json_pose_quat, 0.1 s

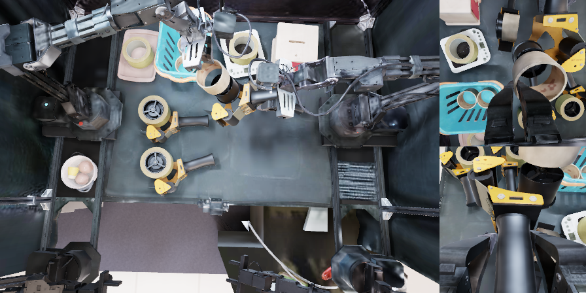R -11 -114 261, 0 59 -81, 100 0 0, 42. L 80 28 307, -5 -44 -90, -100 4 3, 4. Camera -280 -4 959, 18 0 -98, 3 -100 0
{"right": {"position": [-0.011, -0.114, 0.261], "rotation": [0.219, -0.674, -0.671, -0.216], "gripper": 0.042}, "left": {"position": [0.080, 0.028, 0.307], "rotation": [0.174, 0.677, -0.700, 0.146], "gripper": 0.004}}

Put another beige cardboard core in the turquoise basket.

{"right": {"gripper": 0.032}, "left": {"position": [0.079, 0.028, 0.317], "rotation": [0.180, 0.678, -0.696, 0.154], "gripper": 0.000}}
